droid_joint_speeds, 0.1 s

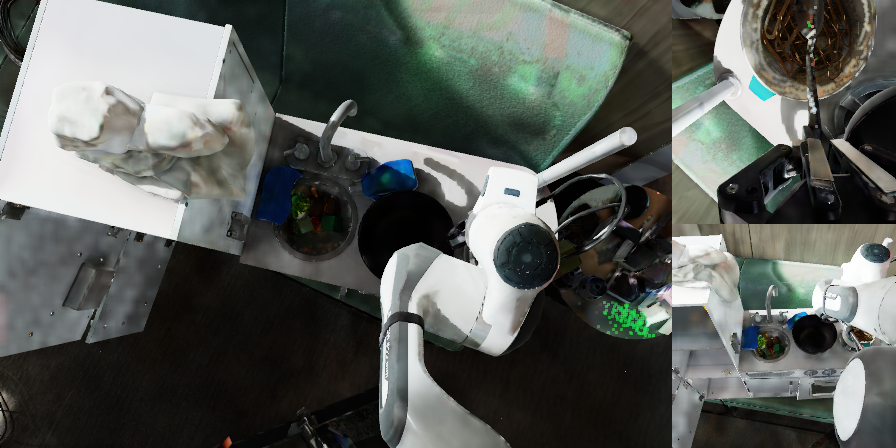R joints -67 18 22 -114 -9 150 -53, 486 -484 151, 26 -20 -94, -18 95 -25, 13. Camera 406 -201 1051, 16 -6 -99, -33 -95 0

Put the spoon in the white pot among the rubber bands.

[0.02, 0.02, -0.02, -0.02, -0.02, 0.05, 0.03, 1.00]
